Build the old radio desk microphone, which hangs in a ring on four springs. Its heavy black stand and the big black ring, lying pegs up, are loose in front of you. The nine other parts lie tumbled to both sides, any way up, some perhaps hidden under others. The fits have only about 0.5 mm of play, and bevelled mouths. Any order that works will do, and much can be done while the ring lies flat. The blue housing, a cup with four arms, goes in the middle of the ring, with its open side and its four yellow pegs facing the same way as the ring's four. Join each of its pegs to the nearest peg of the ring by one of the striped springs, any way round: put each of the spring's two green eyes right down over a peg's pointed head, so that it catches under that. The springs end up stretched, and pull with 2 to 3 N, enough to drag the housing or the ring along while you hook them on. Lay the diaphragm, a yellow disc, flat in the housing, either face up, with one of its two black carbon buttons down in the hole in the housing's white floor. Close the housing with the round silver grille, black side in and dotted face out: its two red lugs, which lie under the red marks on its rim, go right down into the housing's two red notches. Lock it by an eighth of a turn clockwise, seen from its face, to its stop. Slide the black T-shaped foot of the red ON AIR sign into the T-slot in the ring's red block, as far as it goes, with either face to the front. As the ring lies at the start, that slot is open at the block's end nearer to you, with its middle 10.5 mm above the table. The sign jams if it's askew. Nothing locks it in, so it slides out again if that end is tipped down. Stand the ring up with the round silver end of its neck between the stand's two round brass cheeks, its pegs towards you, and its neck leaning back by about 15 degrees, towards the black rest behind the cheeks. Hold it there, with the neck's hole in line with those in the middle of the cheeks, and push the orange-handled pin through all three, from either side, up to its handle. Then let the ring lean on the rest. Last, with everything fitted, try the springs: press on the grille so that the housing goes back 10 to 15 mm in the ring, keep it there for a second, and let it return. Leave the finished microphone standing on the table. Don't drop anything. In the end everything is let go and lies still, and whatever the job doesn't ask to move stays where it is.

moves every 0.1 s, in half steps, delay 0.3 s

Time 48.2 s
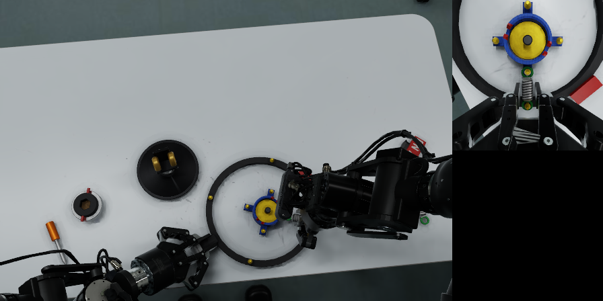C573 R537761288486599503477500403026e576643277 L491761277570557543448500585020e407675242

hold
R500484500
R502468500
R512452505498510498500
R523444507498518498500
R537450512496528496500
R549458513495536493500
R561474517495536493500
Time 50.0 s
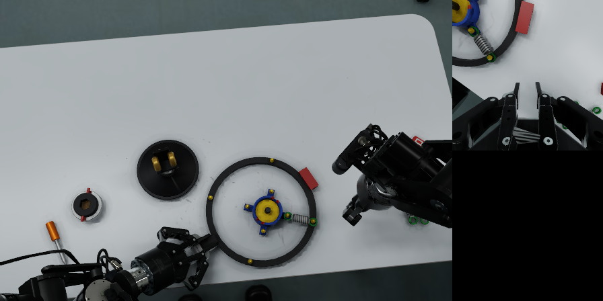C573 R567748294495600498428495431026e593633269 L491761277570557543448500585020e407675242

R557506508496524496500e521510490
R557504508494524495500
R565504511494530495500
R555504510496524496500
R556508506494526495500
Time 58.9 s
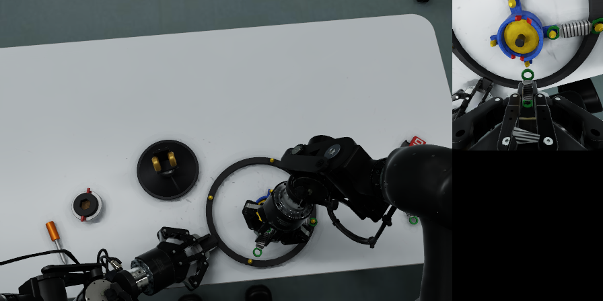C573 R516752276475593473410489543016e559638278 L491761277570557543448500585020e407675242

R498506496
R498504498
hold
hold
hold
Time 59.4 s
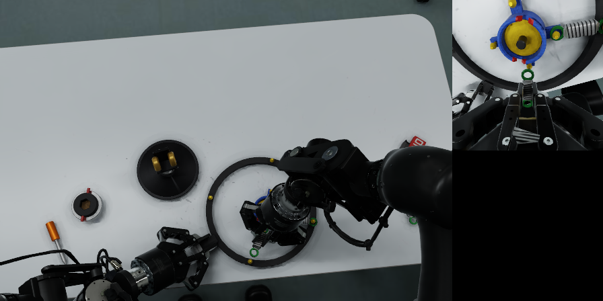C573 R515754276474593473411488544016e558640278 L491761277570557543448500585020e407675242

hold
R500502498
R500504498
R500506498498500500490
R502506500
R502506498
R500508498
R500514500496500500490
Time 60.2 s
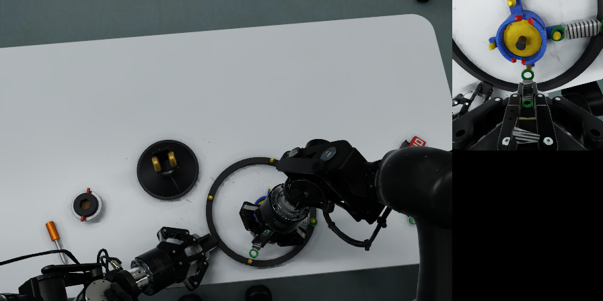C573 R515755276474593472411488544016e558642278 L491761277570557543448500585020e407675242

R502518500494500501490e512528503
R502518498e514528503
R502516498
R499508494496502502490
R495500489494500503490
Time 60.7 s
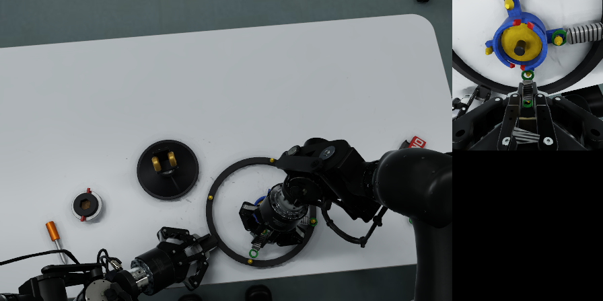C573 R515758275474592470411489544016e559645279 L491761277570557543448500585020e407675242

R497498492
R497500492
R495498487496502502490
R494498485494500503490
R495498487
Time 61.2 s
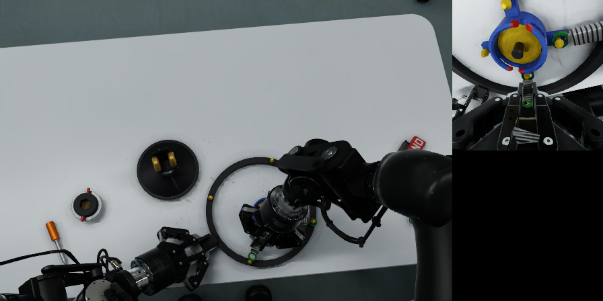C573 R514759274473590467411489544016e560648279 L491761277570557543448500585020e407675242

R498500496
hold
hold
hold
R498500498502498498490
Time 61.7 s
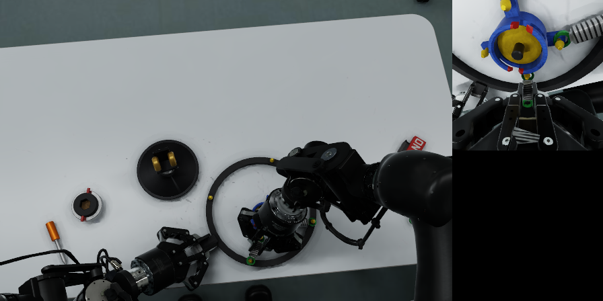C573 R513759272472589465411489544016e559648279 L491761277570557543448500585020e407675242

R498502498504494498490
R498502500508494497490
R500504502513498493490
R502506500523498488490
R504510500530498487490
R502508498528498487490e494492499
R502508498523498488490e500504500
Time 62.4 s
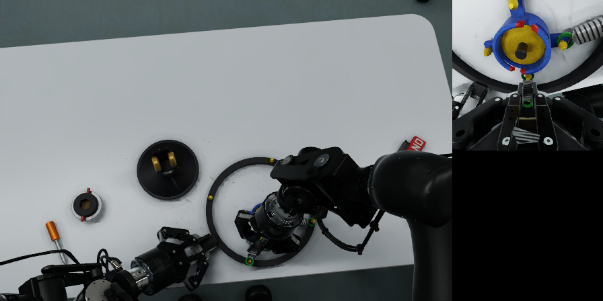C573 R513760272477594474410489541016e557646279 L491761277570557543448500585020e407675242

R502504498513500495490
hold
hold
hold
hold
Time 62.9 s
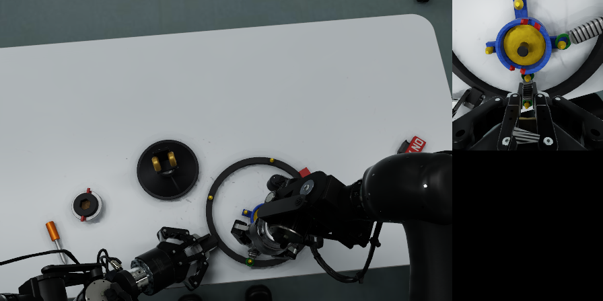C573 R513762272484598490408489539016e555644278 L491761277570557543448500585020e407675242

R500500500500500500514
R500500500500500500512
R500500500500500500509
hold
hold
hold
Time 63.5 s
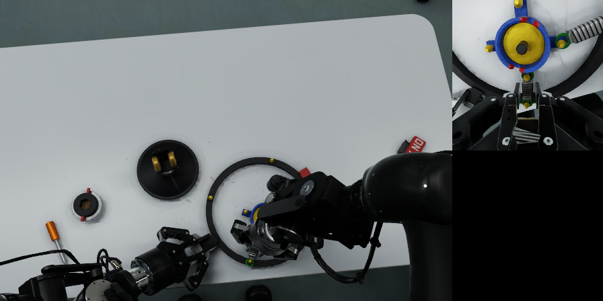C573 R513762272484598490408489539026e555643278 L491761277570557543448500585020e407675242

hold
R502486500
R502470500
R513450507504496498500
R525438513510488499500e535446494
R542446519516482498500e545448491
R556458518518480498500
R545474513512486499500
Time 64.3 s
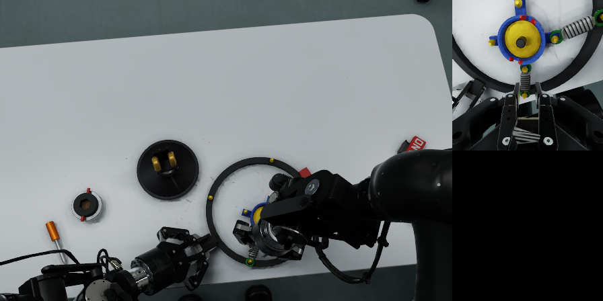C573 R516753272485599492406489533026e558637277 L491761277570557543448500585020e407675242

R549488515508490499500
R563498517510488499500
R571500516510488499500
R569500515510490499500
R571500518510490497500
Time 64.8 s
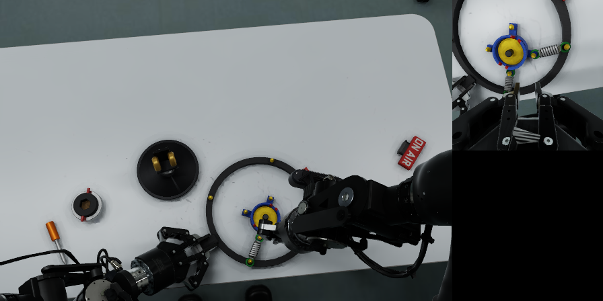C573 R530748276487599502402487516026e567629275 L491761277570557543448500585020e407675242

R573500518510488497500
R573500518510488499500
R573502516510490499500
R573502514510490499500
R573502516510488499500e550500483
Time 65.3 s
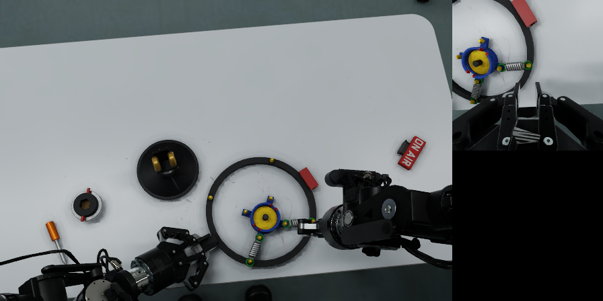C573 R550748281488599511401487501026e577626272 L491761277570557543448500585020e407675242

R573502518510490497500e550500481
R573504516510492499500
R573504516510490499500
R577504516510490497500
R575502518510488497500
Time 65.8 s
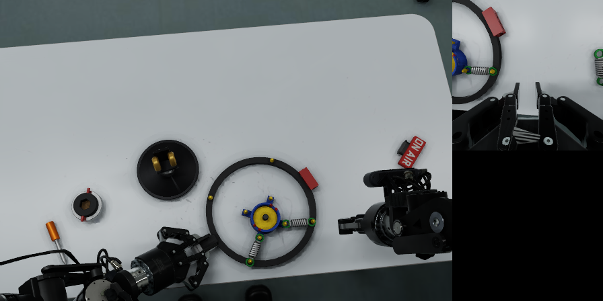C573 R567749285487597518402489486026e587625268 L491761277570557543448500585020e407675242

R575502518510488499500
R575504518510490499500
R577506516510490497500
R569512513512488497500
R557518510512488497500
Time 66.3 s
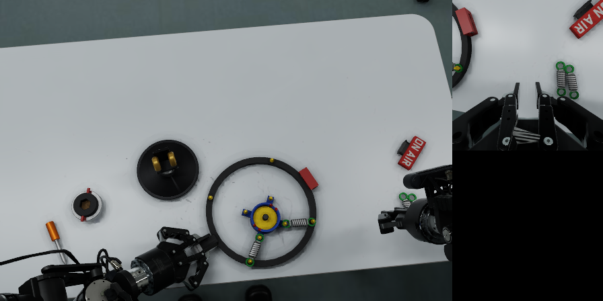C573 R584750289485596525404492474026e594626265 L491761277570557543448500585020e407675242

R546520505508490499500
R538516504506492499500
R524510501
R516510500504498498500
R516512502504494498500
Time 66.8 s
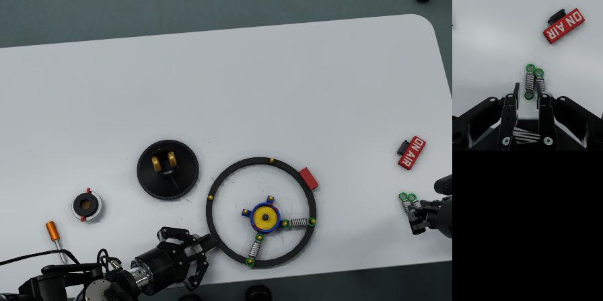C573 R596753292483593532407496462026e600631264 L491761277570557543448500585020e407675242

R516514502504494498500
R514512503504496500500e515516494
R512512501504496500500e515516494
R514512501504498498500
R512512501504496498500
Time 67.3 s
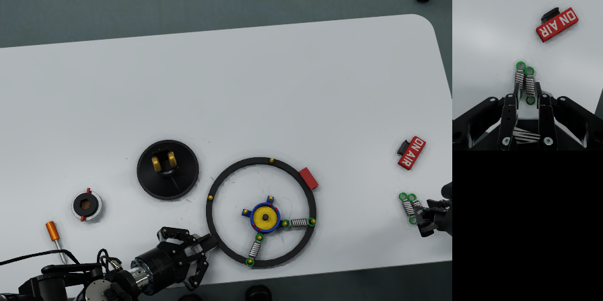C573 R600756293482592535410499457026e602635264 L491761277570557543448500585020e407675242

R510508501
R504504498
hold
hold
hold
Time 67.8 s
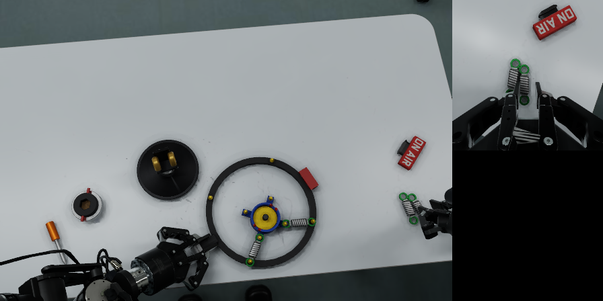C573 R602758293482591537410501455026e603639264 L491761277570557543448500585020e407675242

R500510500
R498518500
R500514500
R500512500
R502514500
R500510500
R498504500
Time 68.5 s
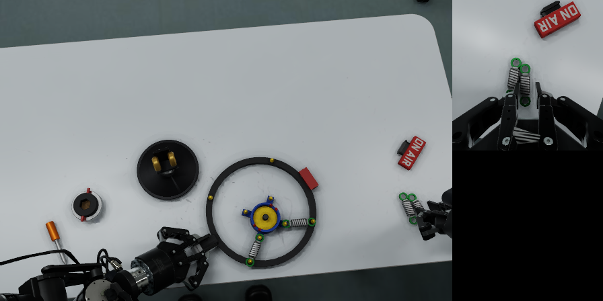C573 R601761293482591537411500455026e603641264 L491761277570557543448500585020e407675242

R492500501e509498493
R486500499e509496493
R488500495
R490500495
R494500499
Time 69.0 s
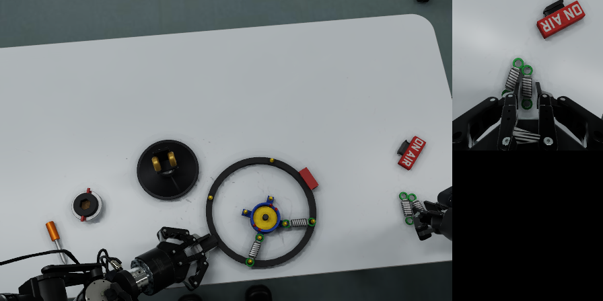C573 R600762293482591537411501455026e603642264 L491761277570557543448500585020e407675242

hold
hold
hold
hold
R503504506
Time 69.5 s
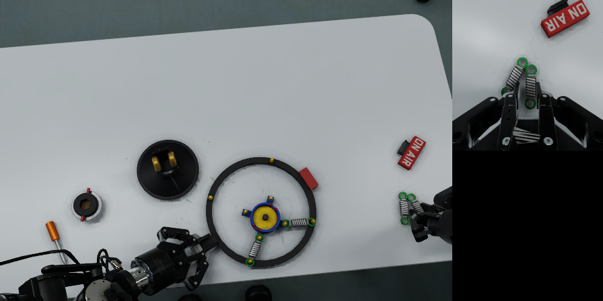C573 R599762293482591537410500455026e603642264 L491761277570557543448500585020e407675242

R505510511
R507510509
R506508505
R504504502498500500473
R502502498498500500473
R500500498500500500485
R500500498500500500485
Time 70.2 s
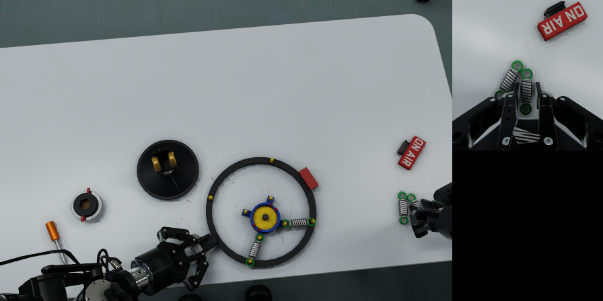C573 R599764294482591537411500455016e603643264 L491761277570557543448500585020e407675242

R500500498500500500485
R502486500
R502474500
R502456502
R500444500
R500462504
